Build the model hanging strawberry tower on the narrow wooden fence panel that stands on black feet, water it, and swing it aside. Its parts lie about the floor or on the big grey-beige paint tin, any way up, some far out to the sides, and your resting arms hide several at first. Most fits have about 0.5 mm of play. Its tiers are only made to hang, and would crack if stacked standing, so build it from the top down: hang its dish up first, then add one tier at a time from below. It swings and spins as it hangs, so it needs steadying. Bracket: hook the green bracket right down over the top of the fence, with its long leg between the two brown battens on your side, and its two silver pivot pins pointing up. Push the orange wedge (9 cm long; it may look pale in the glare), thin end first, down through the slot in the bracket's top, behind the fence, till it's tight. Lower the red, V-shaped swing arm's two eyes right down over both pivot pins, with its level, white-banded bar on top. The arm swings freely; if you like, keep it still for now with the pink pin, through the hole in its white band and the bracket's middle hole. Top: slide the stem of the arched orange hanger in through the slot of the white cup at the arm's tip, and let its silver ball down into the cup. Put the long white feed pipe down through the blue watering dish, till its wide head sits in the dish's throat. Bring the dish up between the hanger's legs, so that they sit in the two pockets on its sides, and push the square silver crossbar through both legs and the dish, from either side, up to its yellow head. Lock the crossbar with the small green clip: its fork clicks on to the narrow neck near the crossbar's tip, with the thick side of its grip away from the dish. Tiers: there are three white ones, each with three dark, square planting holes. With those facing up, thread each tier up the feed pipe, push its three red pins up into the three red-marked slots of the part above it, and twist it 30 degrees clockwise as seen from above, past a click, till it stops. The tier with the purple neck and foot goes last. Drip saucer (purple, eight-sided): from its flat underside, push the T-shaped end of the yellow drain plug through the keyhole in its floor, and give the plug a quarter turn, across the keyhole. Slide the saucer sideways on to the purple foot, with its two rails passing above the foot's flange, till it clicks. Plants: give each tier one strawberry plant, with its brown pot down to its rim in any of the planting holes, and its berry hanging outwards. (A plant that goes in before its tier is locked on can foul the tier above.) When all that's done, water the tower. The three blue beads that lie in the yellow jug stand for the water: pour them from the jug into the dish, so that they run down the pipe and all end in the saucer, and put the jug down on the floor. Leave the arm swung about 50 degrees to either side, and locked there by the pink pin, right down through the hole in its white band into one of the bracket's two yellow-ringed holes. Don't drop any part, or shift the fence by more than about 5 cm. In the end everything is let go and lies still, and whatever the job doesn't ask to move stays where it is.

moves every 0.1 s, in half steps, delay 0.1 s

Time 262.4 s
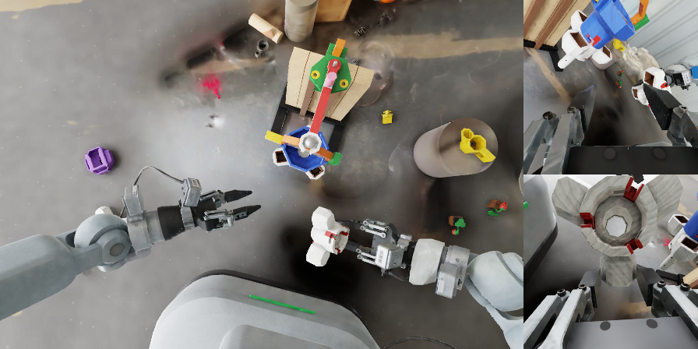C586 R531677229417550525514475596040e628594140 L489662245592529526538422451056e364574199

R428494502496524532490 L498492451468484488500
R436502502495526530490 L498492451468484488500
R440506501495526530490 L499490449467486486500
R452508500496526532490 L500494451467484486500
R463508499496526532490 L498494453467484486500
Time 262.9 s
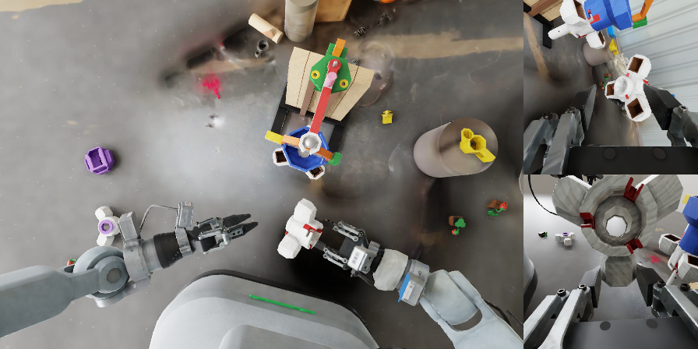C586 R515675231414526544541485590040e619605134 L488660235591525532532407481056e364570199

R483512496494514518490 L501492454467484486500
R492508494497504505490 L501492454467484486500
L503492456467484484500
L504494458467484484500
R498498499 L507494461467484486500
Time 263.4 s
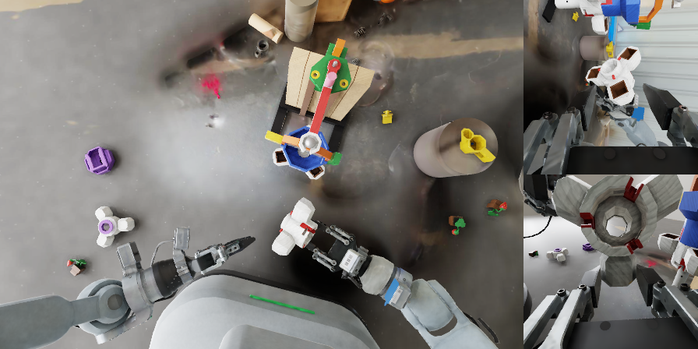C586 R512677231416519551551492586040e614610131 L487658226589523539520403513056e363570197

R498498499 L507494463467484486500
L506494476481492490500
L510498481481492490500
L511498485477488489500
Re491504490 L510498481481490490500
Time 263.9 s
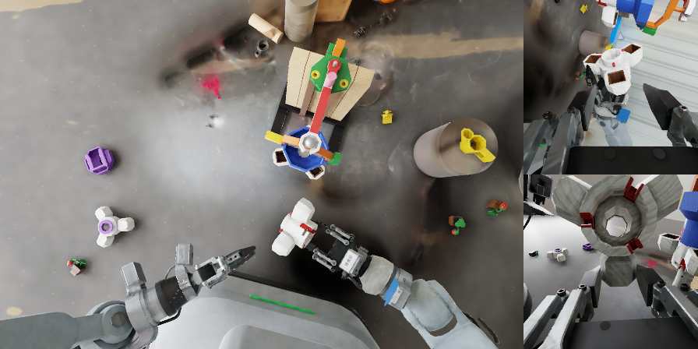C586 R512677231416518551551491586040e614610131 L489657220586524545507407536056e363572194

Re491506490 L512498489486494493500
L514502497486494493500
L516500498485492491500
L516502498483492492500
L512502497488496495500
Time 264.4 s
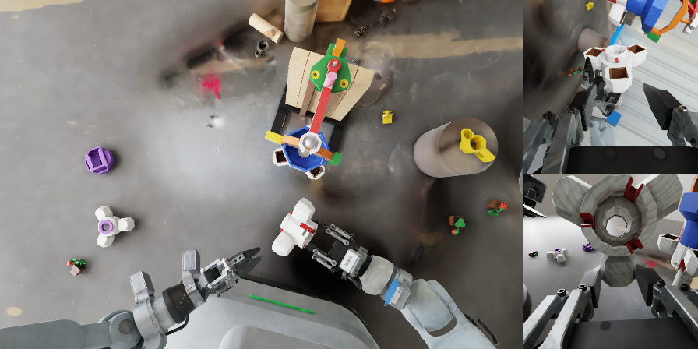C586 R512677231416518552551491586040e613610130 L491657219584524548499412547056e364575191

L508498498
hold
hold
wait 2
L517502508
L532504519499500502500
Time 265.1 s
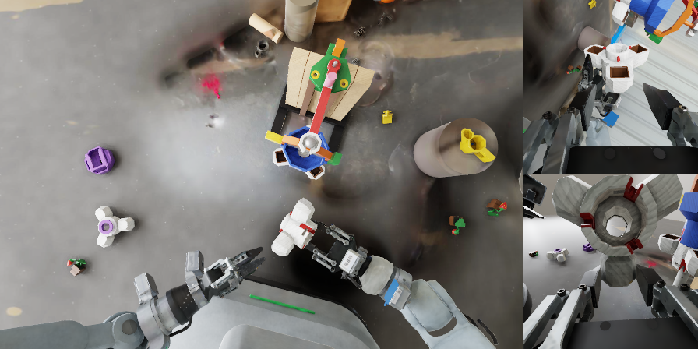C586 R512677231416518551551491586040e613610130 L494658219584525548496414552056e364577190

L535500522
L519496516
L513502511
L515506511
L515504511
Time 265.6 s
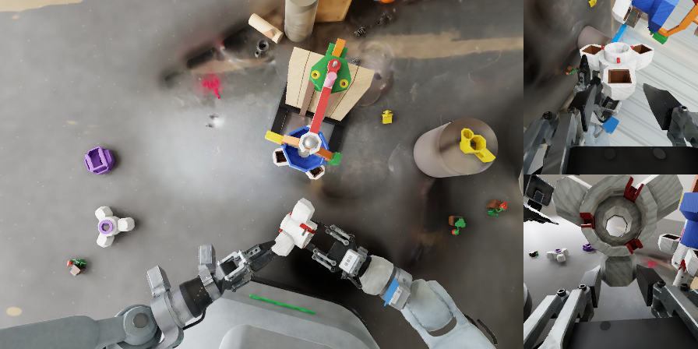C586 R512677231416518551551491586040e613610130 L500659222584526548497415552056e365582187

L511504510
L509506510
L509506510
L511508510
L506506507
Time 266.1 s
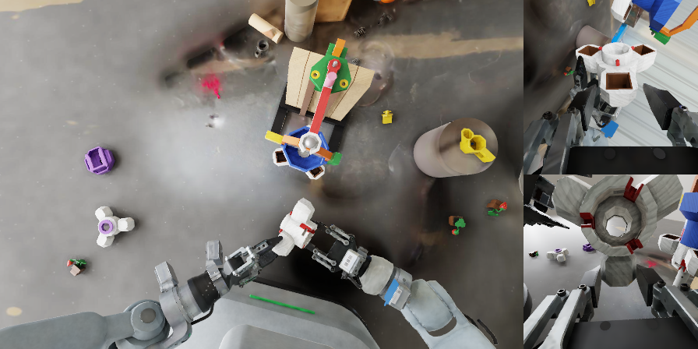C586 R512677231416518551551491586040e613610130 L503659224584526548497415552056e367586186

L501504504
L500504502
L500504502500500502460
L499502502500500502460
L499502502500500500460
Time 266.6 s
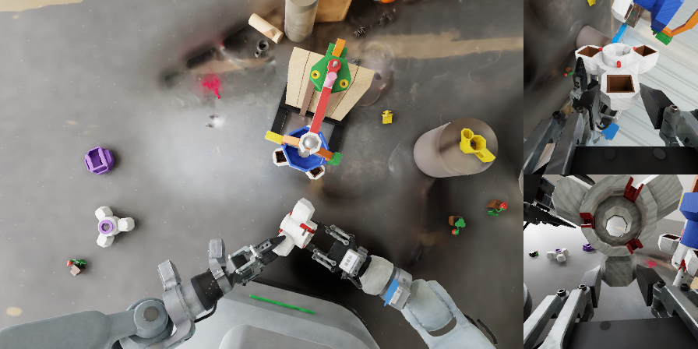C586 R512677231416518551551491586040e613610130 L504660225584526548497415552046e367587185

L499500502500500500461
L499500502500500500461
L499500502500500500461
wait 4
R500500500500500500517
R500500500500500500517
R500500500500500500515
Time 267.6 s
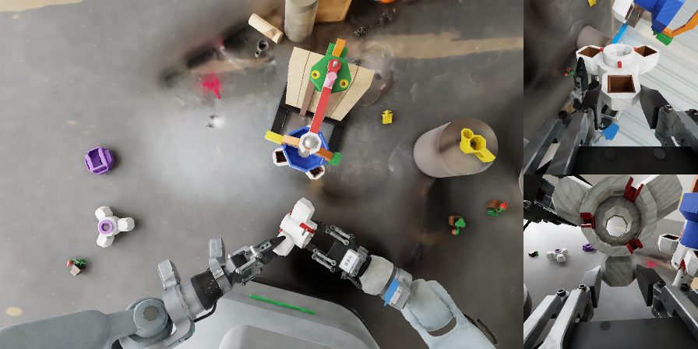C586 R512676231416518551551491586040e613610130 L504660225584526548497415553040e367587185

R500500500500500500505
hold
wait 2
R518496489
R534494479
R540496477
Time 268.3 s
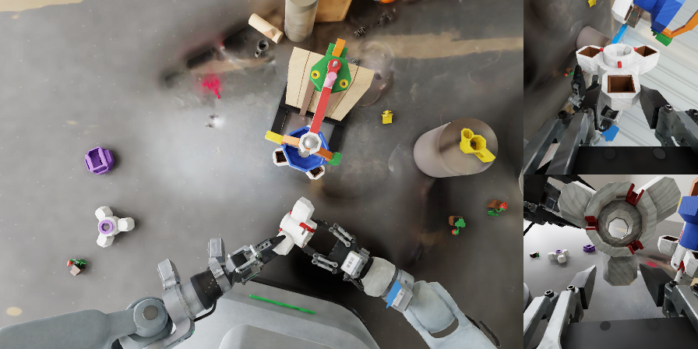C586 R514676230416518551551491586055e614609129 L504660225584526548497415552040e367587185

R522498488
R516498492
R518496491
R522498490
R516498492e498492486
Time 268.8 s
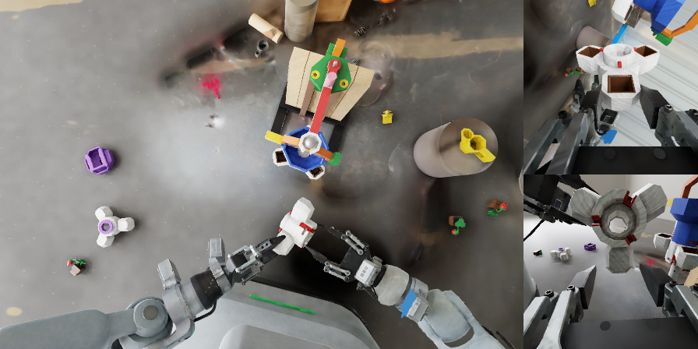C586 R519675226416518551550491586055e617603128 L504660225584526548497415552040e367587185

R515498492e496494483
R515496494
R515496494
R513498495
R508500498
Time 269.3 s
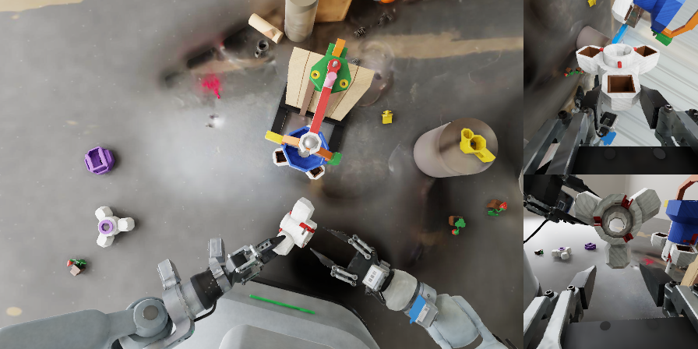C586 R522674224416518551551491586055e618601126 L504660225584526548497415552040e367587185

hold
hold
hold
R522482515501506504528 L482522503502502501490
R541466531502514508528 L462546506507502502490
R546462534502514508520 L453558510505502505490
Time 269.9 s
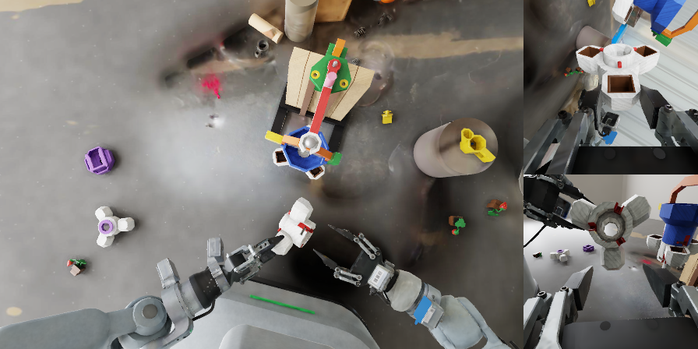C586 R526671226417516554554492584071e619600126 L502662225584525547497414551040e367587185

R542462535502514508505 L463554509512506507490
R541460541504514507500e496494485 L473546509521510509490
R540460541504514507500e491500482 L475546508523510509490
R539462546502516508500 L475552508525512510490
R535464549502516508500 L475560508530514513490
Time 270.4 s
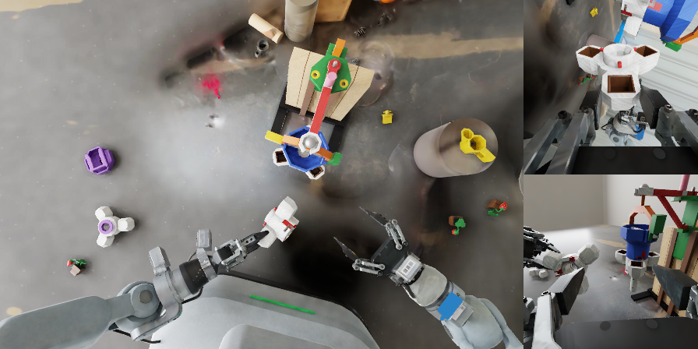C586 R537661236424509565565495576083e619597123 L494674227586523545506407537040e368590185

R527472555504518509500e471530485 L474562513533514514490
R519478559505520511500e455550478 L477562516535514514490
R500500556503520512500 L480560520535514514490
R482520552502518510500 L483558521533514514490
R465534540501510506500 L485556522533514514490
